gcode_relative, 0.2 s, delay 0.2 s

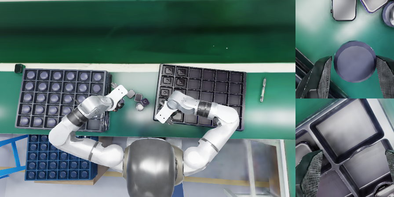R 187 -58 55, -20 20 -96, 61 79 4, 60. L 226 166 101, 19 -20 -96, -71 -71 1, 41. Camera 141 -2 838, 13 5 -99, 2 -100 -4

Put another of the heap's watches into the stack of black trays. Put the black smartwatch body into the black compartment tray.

T1 G91 G1 X8.4 Y21.1 Z0.2 A1.4 B0.9 C-14.3 S60.9
T2 G91 G1 X-0.3 Y43.9 Z1.6 A-0.2 B0.1 C3.0 S29.9
